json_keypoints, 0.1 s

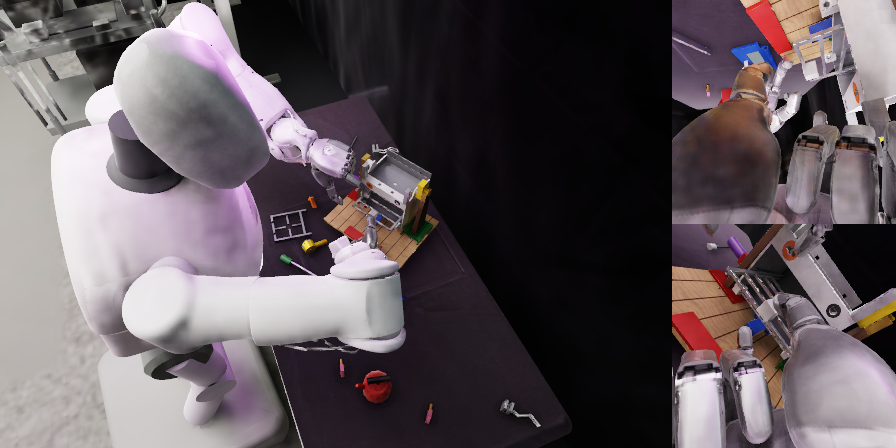R 444 4 117, 30 95 -2, 3 2 100, 38, tips -53 -70 197, -49 -117 197, -27 -77 96, -7 -80 91, 11 -88 81. L 436 74 159, 36 -44 -82, 70 -45 55, 67, tips -57 57 196, -57 136 197, -27 77 97, -6 80 92, 12 87 83. Camera 120 -559 1063, 22 52 -83, 92 -40 -1
{"right": {"points": [407.9, -110.6, 120.3, 443.4, 3.3, 88.7, 445.0, 4.2, 146.2], "thumb": [-53.4, -70.1, 197.3], "index": [-49.3, -116.5, 197.1], "middle": [-27.1, -77.3, 96.5], "ring": [-6.6, -79.8, 91.0], "little": [11.0, -88.0, 81.0]}, "left": {"points": [392.8, 127.0, 257.4, 467.0, 54.5, 183.1, 405.9, 93.2, 135.0], "thumb": [-57.1, 57.3, 196.5], "index": [-56.9, 136.0, 197.2], "middle": [-27.2, 77.1, 97.2], "ring": [-6.5, 80.5, 92.4], "little": [12.0, 87.3, 83.2]}}

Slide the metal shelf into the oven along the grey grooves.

{"right": {"points": [407.3, -113.5, 120.6, 442.9, 0.3, 87.5, 444.5, 1.4, 147.7], "thumb": [-53.3, -70.3, 197.3], "index": [-49.3, -116.3, 197.1], "middle": [-27.0, -77.2, 96.6], "ring": [-6.6, -79.9, 90.9]}, "left": {"points": [393.0, 127.0, 257.5, 468.2, 53.8, 183.9, 404.9, 93.9, 134.3], "thumb": [-57.1, 57.4, 196.5], "little": [12.0, 87.4, 83.1]}}
